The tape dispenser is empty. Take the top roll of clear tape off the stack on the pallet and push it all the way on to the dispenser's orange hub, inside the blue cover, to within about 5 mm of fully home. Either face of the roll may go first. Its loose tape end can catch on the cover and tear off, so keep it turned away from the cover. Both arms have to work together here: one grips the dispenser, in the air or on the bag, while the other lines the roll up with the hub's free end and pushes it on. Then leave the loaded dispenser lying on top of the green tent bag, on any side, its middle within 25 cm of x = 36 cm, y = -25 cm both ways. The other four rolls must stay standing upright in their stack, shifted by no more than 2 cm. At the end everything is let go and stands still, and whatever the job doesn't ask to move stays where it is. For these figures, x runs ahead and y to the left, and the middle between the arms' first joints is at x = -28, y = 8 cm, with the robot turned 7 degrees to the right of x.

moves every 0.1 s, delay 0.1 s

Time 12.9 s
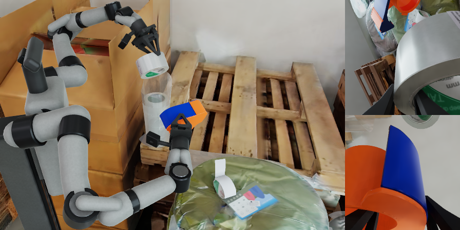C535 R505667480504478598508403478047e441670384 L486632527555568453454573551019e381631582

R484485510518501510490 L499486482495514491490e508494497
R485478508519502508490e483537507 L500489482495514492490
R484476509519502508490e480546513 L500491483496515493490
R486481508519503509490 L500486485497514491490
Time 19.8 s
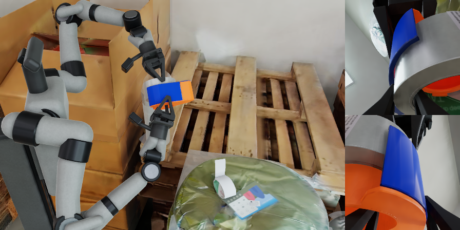C535 R494651487520437575525430434047e423707401 L491641494541566438487572568019e398608569

L500497500
L500497499
L500497499
L500497500
L500498500
hold
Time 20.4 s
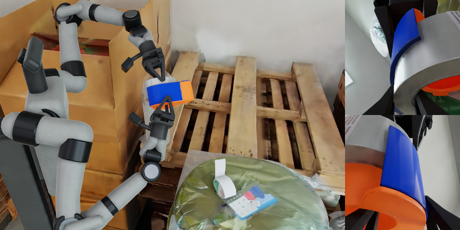C535 R494651487520437575525430434047e423707401 L491640494541566438487572568019e398608568

hold
hold
L499496504500500500540
L498491509500500500540
L497487518499502502540
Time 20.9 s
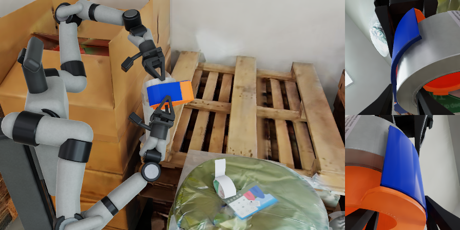C535 R494651487521437575525430434047e423707401 L491639494542566438487572568035e398608569

L496489525499503504540
L499496519499501503530
L498510513499504505517
L497519511499507508505
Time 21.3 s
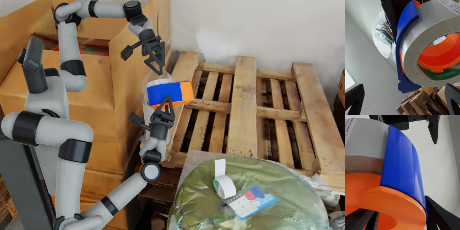C535 R494651487521437575525430434047e423708401 L489633500538566435489573568086e397609569

L501521515499506510500
L499519509500504508500
L499515506500503506500
L498515506500504505500
